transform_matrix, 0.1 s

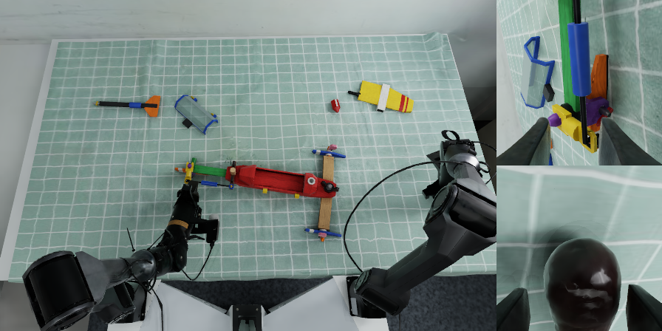R 244 -565 33, -24 -37 -90, 28 -91 30, 54. L 264 140 78, 85 -11 -51, -50 14 -86, 27. Camera 6 0 928, 36 -1 -93, -2 -100 0
right matrix: 0.930 0.275 -0.243 0.244 0.173 -0.912 -0.371 -0.565 -0.324 0.303 -0.896 0.033; gripper: 0.054
left matrix: -0.167 -0.497 0.851 0.264 -0.984 0.136 -0.113 0.140 -0.059 -0.857 -0.512 0.078; gripper: 0.027

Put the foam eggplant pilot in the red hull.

right matrix: 0.938 0.265 -0.225 0.244 0.168 -0.913 -0.373 -0.569 -0.304 0.312 -0.900 0.027; gripper: 0.055
left matrix: -0.168 -0.497 0.852 0.264 -0.984 0.138 -0.113 0.140 -0.061 -0.857 -0.512 0.078
